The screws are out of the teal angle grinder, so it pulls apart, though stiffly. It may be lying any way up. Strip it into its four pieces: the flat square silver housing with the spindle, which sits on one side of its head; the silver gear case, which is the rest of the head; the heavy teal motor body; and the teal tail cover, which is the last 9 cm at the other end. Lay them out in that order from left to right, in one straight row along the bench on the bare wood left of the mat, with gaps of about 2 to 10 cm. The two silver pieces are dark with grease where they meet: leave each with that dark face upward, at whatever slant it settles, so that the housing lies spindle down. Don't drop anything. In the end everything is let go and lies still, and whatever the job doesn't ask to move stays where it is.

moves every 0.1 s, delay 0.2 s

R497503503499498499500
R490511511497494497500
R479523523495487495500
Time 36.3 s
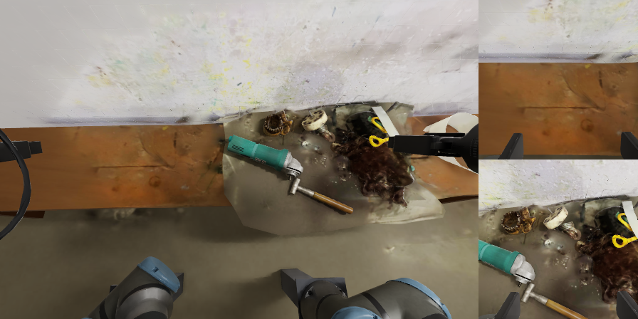C570 R589588293500589546600500501087 L407586288499587549600499504088

R469536534492480493500
R459549540490473491500
R452561542488469490500
R446570540487466490500
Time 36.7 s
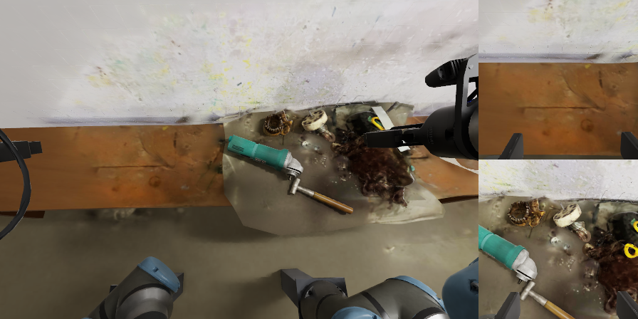C570 R583594300499591542599495515087 L407586288499587549600499504088

R444579536486464490500
R443583529486463491500
R446585521486464492500
R451583514487466493500
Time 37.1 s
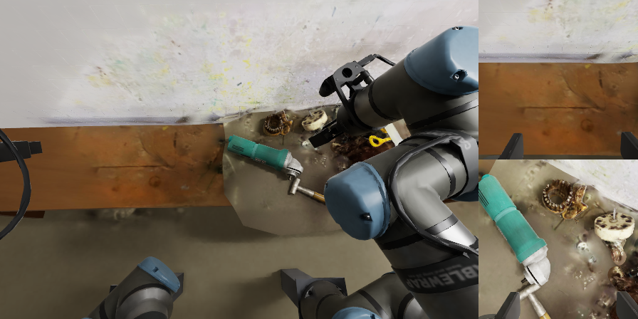C570 R562623316497597523579488560087 L407586288499587549600499504088

R458576507488469495500
R466565502490474496500
R474551499492480498500
R484532498495488498500
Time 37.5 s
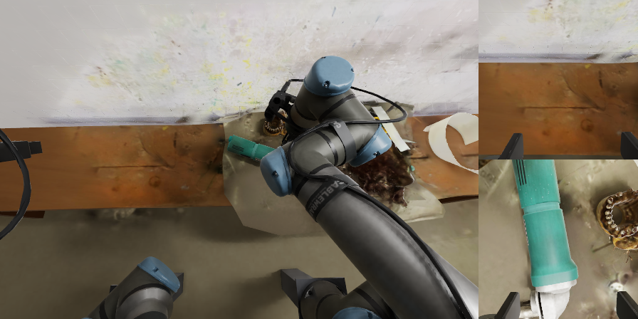C570 R544652321499600506547495588087 L407586288499587549600499504088

R493514499497495500500
R498503500
hold
hold
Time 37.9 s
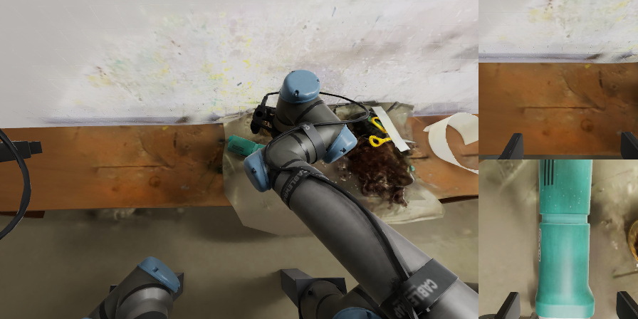C570 R539662320500600500533500594087 L407586288499587549600499504088

hold
R500515500
R501546500
R502574497500499500500
R504568495
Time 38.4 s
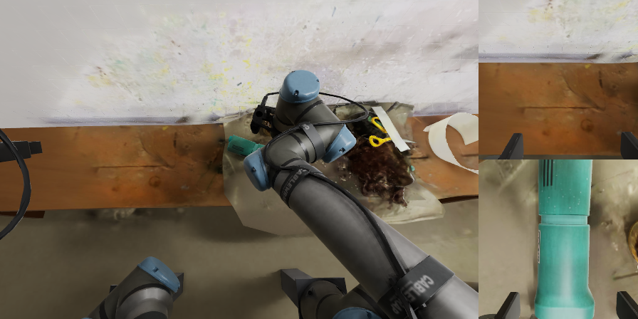C570 R539666320500600499533500594087 L407586288499587549600499504088

R503536496
R501509498
hold
hold
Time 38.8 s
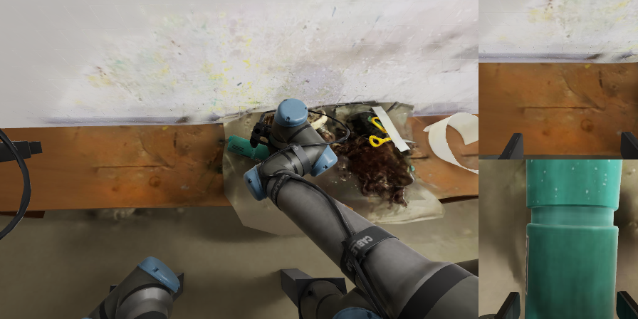C570 R540685319500600499533501595087 L407586288499587549600499504088

hold
R500500500500500500460
R500500500500500500460
R500500500500500500460
R500500500500500500460
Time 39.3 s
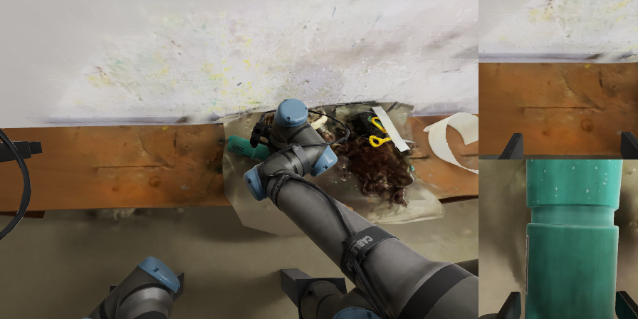C570 R540685319500600499533501595078 L407586288499587549600499504088

R500499500500500500460
R500499500500500500460
hold
hold
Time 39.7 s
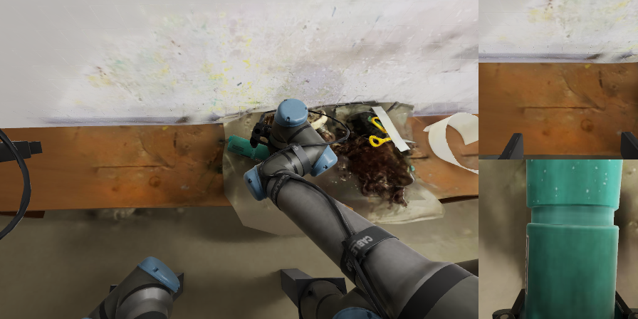C570 R540685319500600499533501595071 L407586288499587549600499504088

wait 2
R500494501
R499488501
R499472500
R498461499
R495450491
R492449484
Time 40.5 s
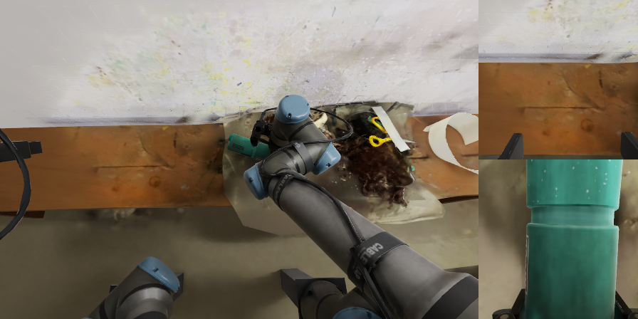C570 R540679319500600499533501595071 L407586288499587549600499504088

R490453478
R489458478
R491471483
R493479488
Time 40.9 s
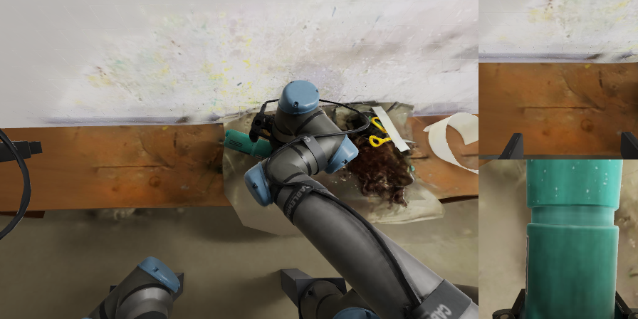C570 R537662313501600499533501595071 L407586288499587549600499504088

R497491496501508500490
R498495498501516500490
R499499501500535499490
R499500500500547500490
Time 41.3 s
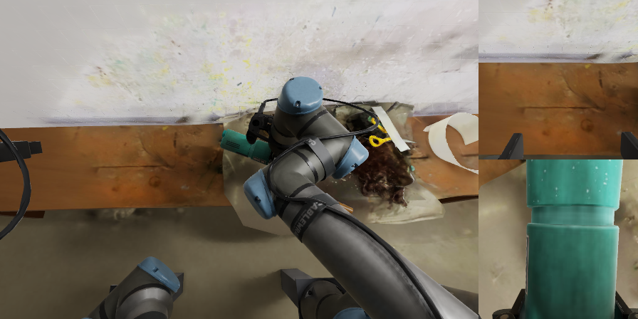C570 R536655309500600500538500593071 L407586288499587549600499504088

R499500501500557500490
R500501501500556500490
R500500501500556500490
R499500501500556500490
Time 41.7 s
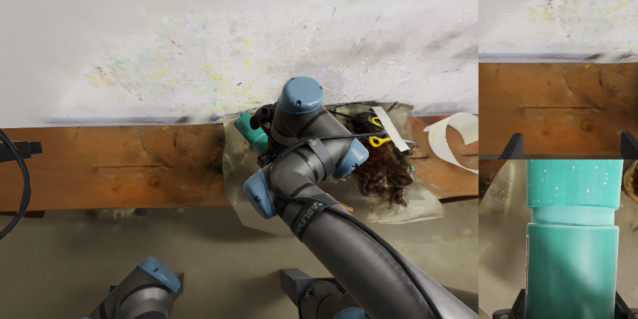C570 R535655308501600499583500556071 L407586288499587549600499504088

R499500501500556500490
R500500501500556500490
R500500501500556500490
R500500500500557500490
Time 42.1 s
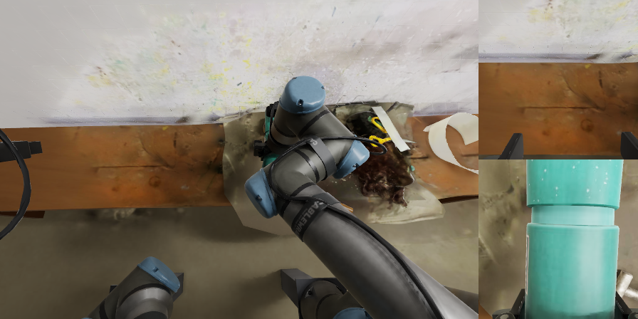C570 R535655308500600499599499488071 L407586288499587549600499504088

R500499500500544500490
R500500500500531500490
R500500501500514500490
R500500501500506500490
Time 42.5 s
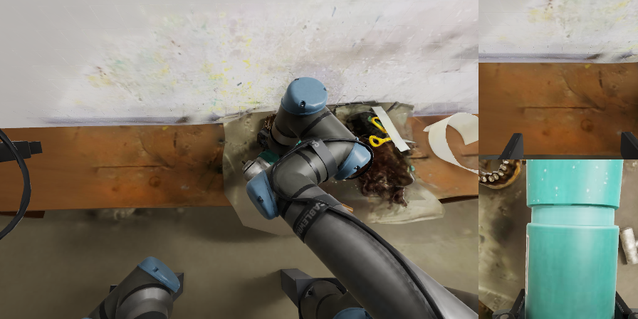C570 R536655308500600498572499431071 L407586288499587549600499504088

hold
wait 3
R491499505500501501490
R467499515500503502490
R432500527500505505490
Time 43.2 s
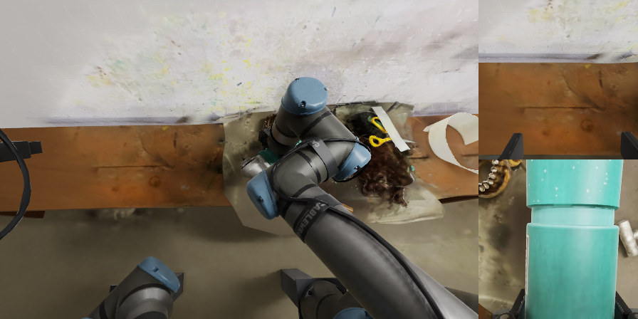C570 R535655308500600498566499425071 L407586288499587549600499504088

R396503535500507507490
R370508535498509509490
R350515528497510509490
R400513514497507506490
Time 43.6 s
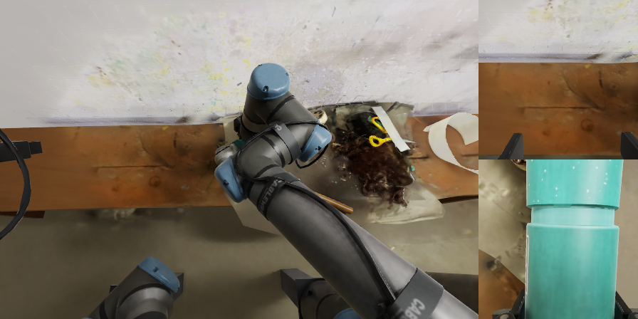C570 R509655318493600498561503421071 L407586288499587549600499504088

R396518505496507506490
R387525497495508506490
R396521496496506506490
R410524487496505505490
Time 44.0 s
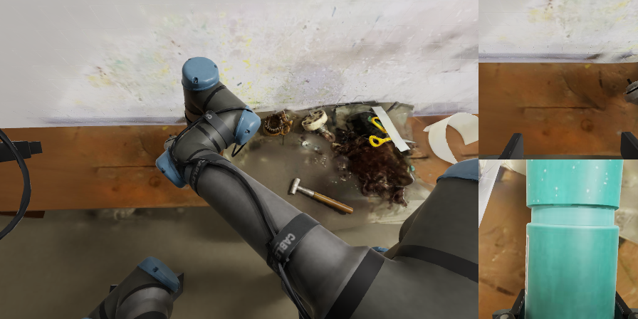C570 R467661324485599495552504415071 L407586288499587549600499504088

R415526484495505504490
R398530477494506506490
R438521482496504503490
R473509491
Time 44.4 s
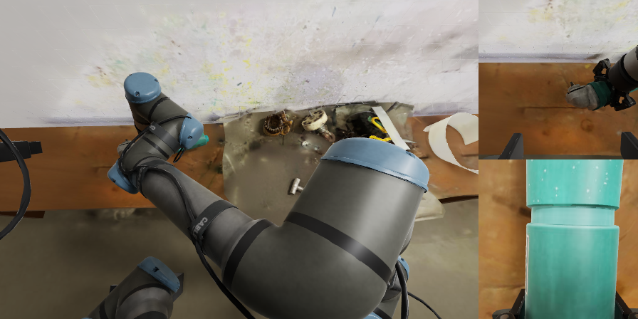C570 R430670319477597491545502411071 L407586288499587549600499504088

R492502497
hold
hold
hold
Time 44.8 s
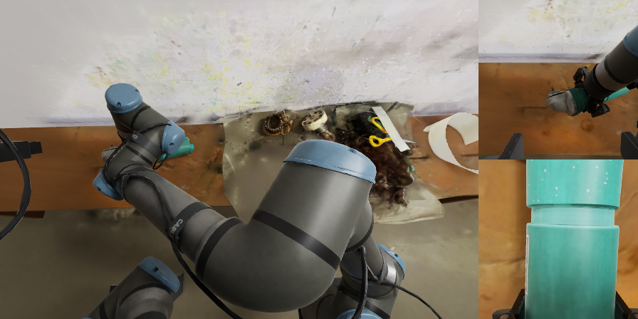C570 R419674316475596489543501409071 L407586288499587549600499504088

L499503502499500499500
L496511506497502496500
L492522513494503490500
L488534519492505485500
L485544524490505480500
L484553526489506476500
L483558527489505472500
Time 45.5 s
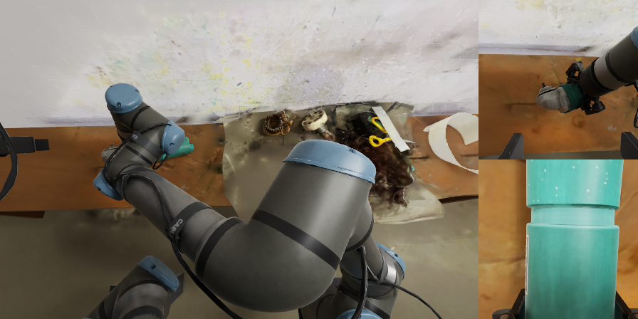C570 R419674316475596489543501409071 L404593292510590543599489501088

L482562526489505469500
L482564525490503468500
L483565524491501467500
L485564521493499467500
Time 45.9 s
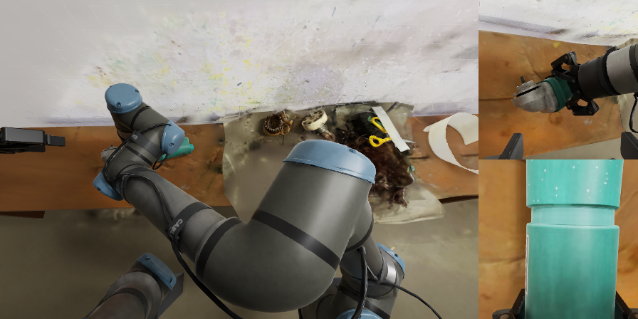C570 R419674316475596489543501410071 L397616302547584527588452498088

L485562519494497467500
L486559516495496469500
L487554514496495472500
L489547511497494476500
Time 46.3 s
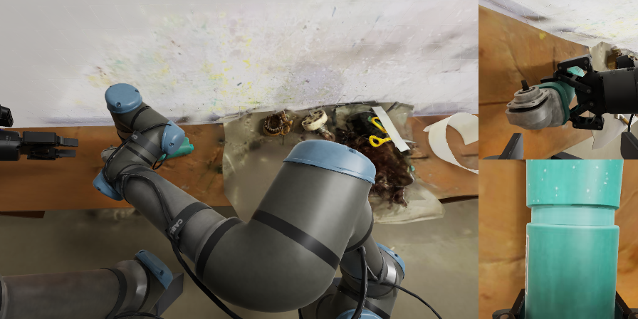C570 R419674316475596489543501410071 L392640310577560522560420505088

L491540509497494480500
L493530506497495485500
L496519504499497491500
L498508502500499496500
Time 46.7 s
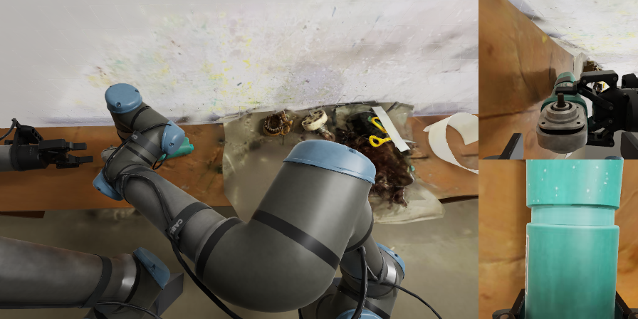C570 R419674316475596489543501410071 L388656314590536525534407512088

L499502501
hold
hold
hold
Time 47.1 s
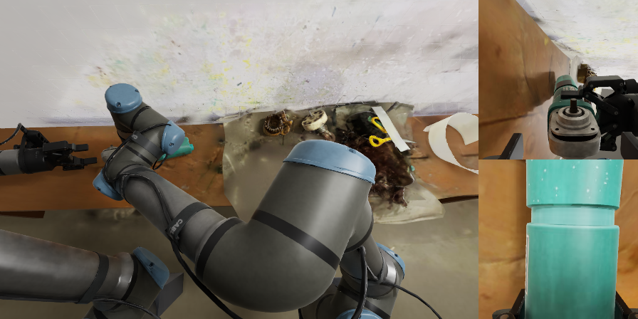C570 R419674316475596489543501410071 L387660315591531527528405513088

L515504506
L545511516
L558513520
L539507512
L511501504
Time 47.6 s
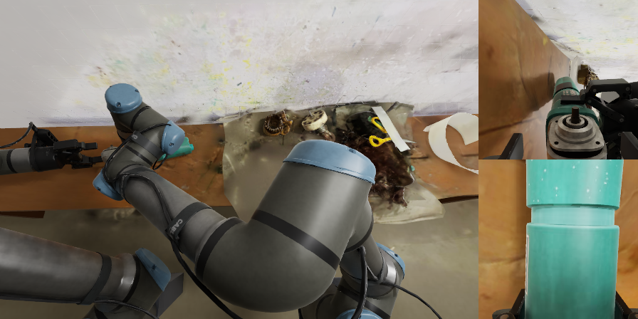C570 R419674316475596489543501410071 L396662318592530527528405513088

hold
hold
hold
L500499500500499500460
L500499500500499500460
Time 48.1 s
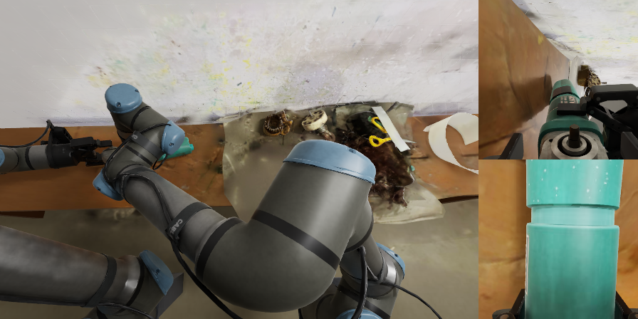C570 R419674316475596489543501410071 L403664320592530527528405513088

L500499500500500500460
L499499500500500500460
L500499500500500500460
L501500500500500500460
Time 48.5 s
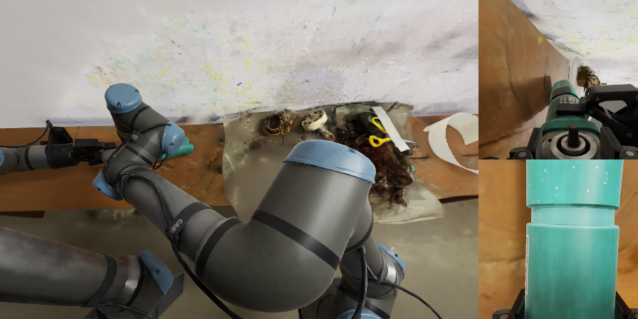C570 R419674316475596489543501410071 L403663320591530527528405513056

L500500500500500500460
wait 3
L499500502
L498500504
L497500506
L497500507
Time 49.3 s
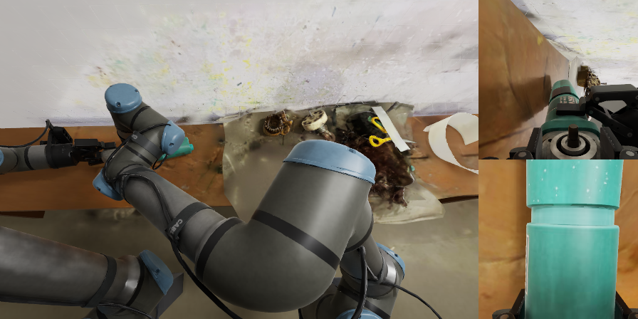C570 R419674316475596489543501409071 L402663320591530527528405513056

L492493503
L487486500
L482480498
L482479498
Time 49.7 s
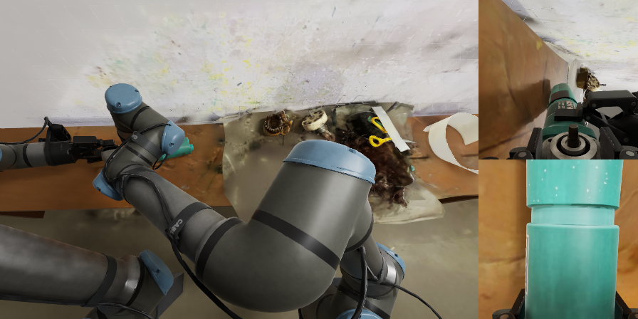C570 R419674316475596489542501409071 L401662322591530527528405513056

L482479498
L482479498
L488487499479493494490
L495494499459486488490
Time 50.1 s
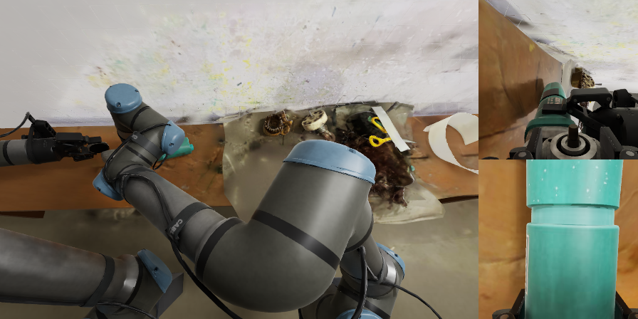C570 R419674316475596489543501409071 L394654321591530527528405513056

L500500500443481483490
L500500500444481483490
L499501500444481483490
L499501500444481483490
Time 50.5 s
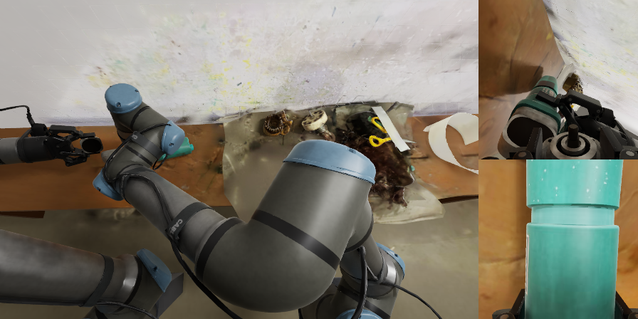C570 R419674316475596489543501410071 L392652321591530527508421561056

L499501500464488489490
L499501500485495495490
hold
hold
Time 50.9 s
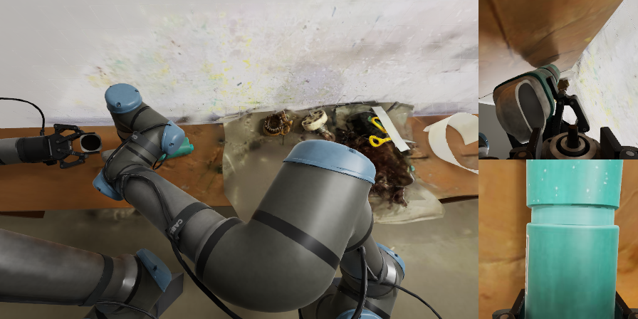C570 R419674316475596489543501410071 L392652321591530528482468593056

hold
hold
L494508499498501502490
L477526494492505507490
L453551489485508515490
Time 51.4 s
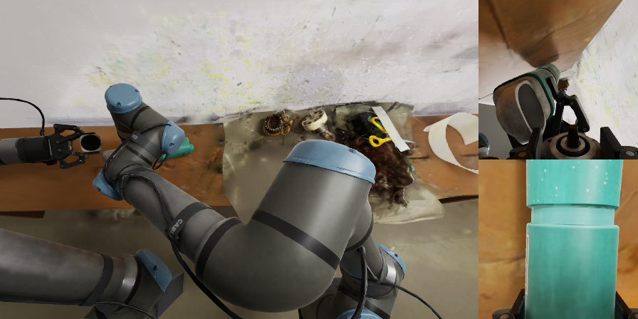C570 R419674316475596489543501410071 L392652321591530528483468593056

L430570486479508521490
L419576486477505525490
L422568488479502524490
L444546492486500518490
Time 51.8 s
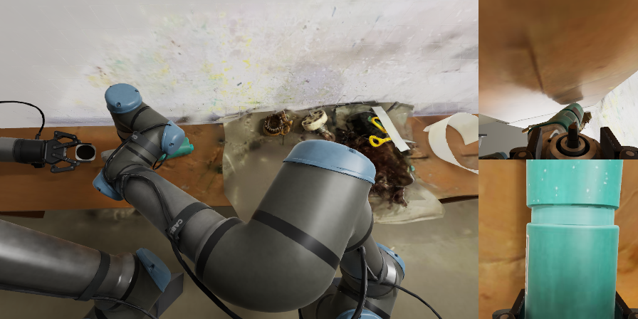C570 R419674316475596489543501410071 L374670317585551512496484599056

L474521496494500508490
L493505499
hold
hold
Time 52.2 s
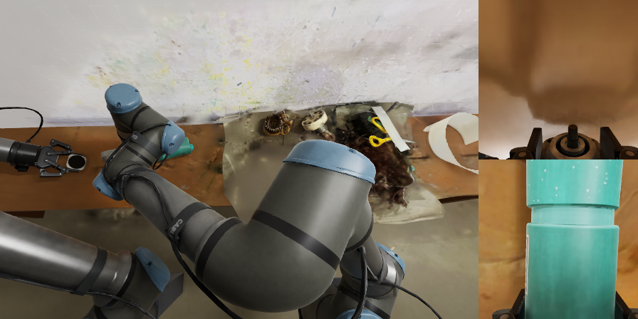C570 R419674316475596489543501410071 L356685315574567502498500600056

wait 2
L500501500
L500502500
L500503500
L500503500
L501503500
L501503500
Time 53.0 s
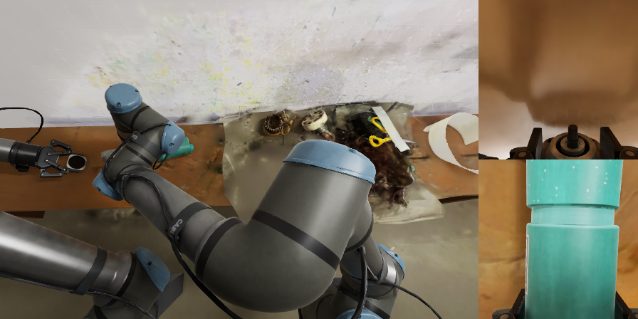C570 R419674316475596489543501410071 L356686315574567502498500600056

L500503500
L500503500
L500502500
L500500500
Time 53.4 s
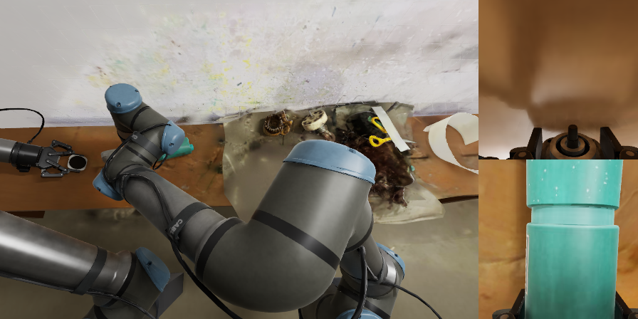C570 R419674316475596489543501410071 L356687315574567502498500600056

hold
L500499500
L500498499
L500497499
L500497499
L500498500
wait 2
L500498500500500500532
L500499500500500500532
L500499500500500500532
L500499501500500500523
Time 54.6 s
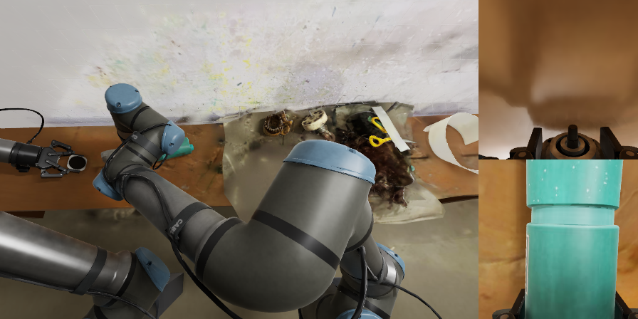C570 R419674316475596489543501410071 L356687314574567501498500600061

L498493501500500500510
L497486500
L499473500
L501464500
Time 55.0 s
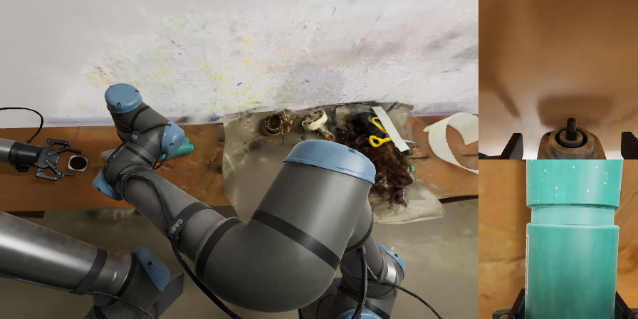C570 R419674316475596489543501410071 L356685314574567501498500600088

L502457500
L503458500
L503458500
L503458501
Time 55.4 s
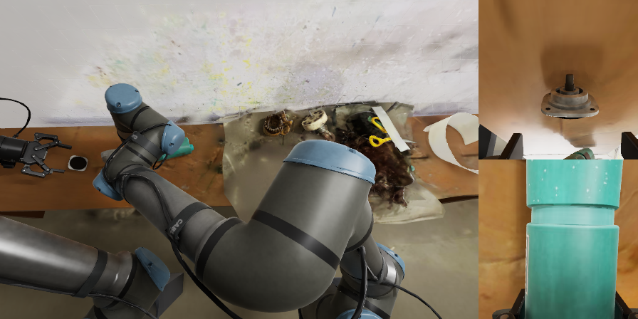C570 R419674316475596489543501410071 L356672314574567501498500600088

L502473501514513500500
L502489501528525501500
L501500500538535501500
L501500500537535501500
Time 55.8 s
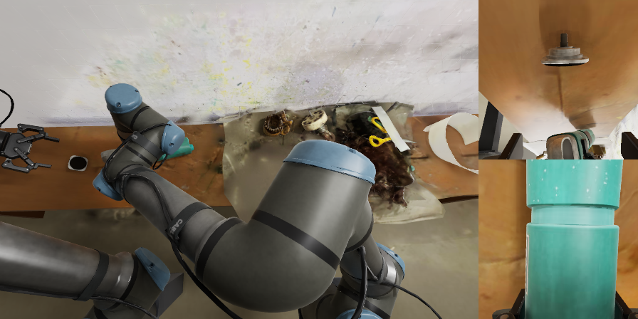C570 R419674316475596489543501410071 L356660314574567502507490599088

L501500501537535500500
L501501501537535500500
L501501501537535500500
L501501500537535501500
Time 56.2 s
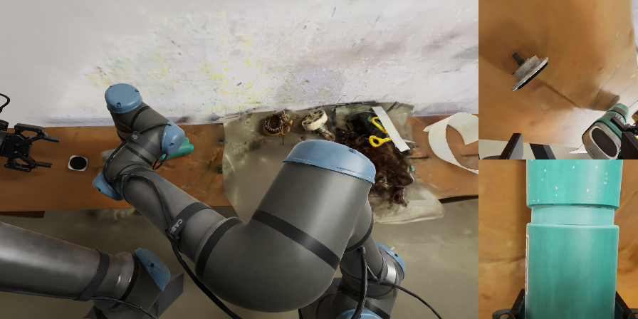C570 R419674316475596489543501410071 L357659314574567501546448572088

L501501500523522501500
L501501500510509500500
hold
hold
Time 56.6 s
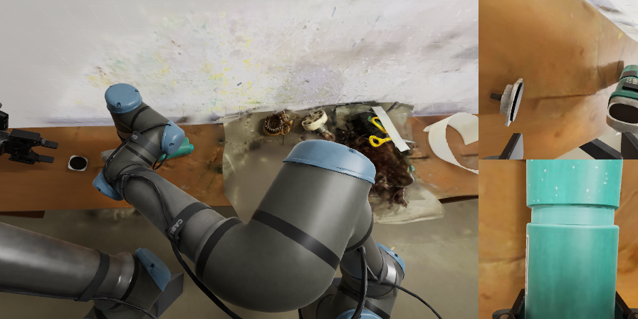C570 R419674316475596489543501410071 L357660314573568501565429527088

hold
hold
L511503499500502496500
L538505496503505486500
L568506494506508474500
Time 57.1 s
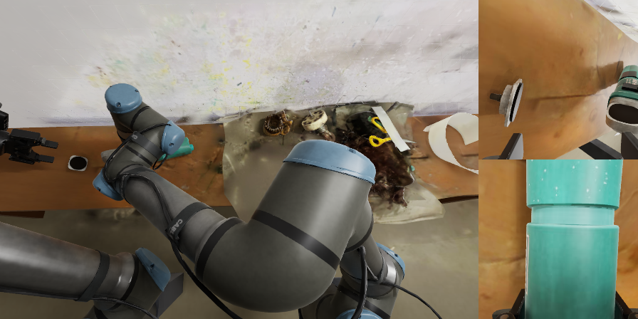C570 R419674316475596489543501410071 L357660314574568501565429527088

L583502493508508466500
L576497494507505468500
L553495496505502477500
L525497498502500490500
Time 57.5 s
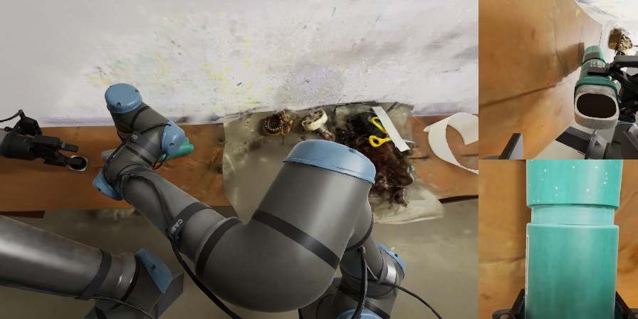C570 R419674316475596489543501410071 L376661312589546498546413518088

L506500500
hold
hold
hold
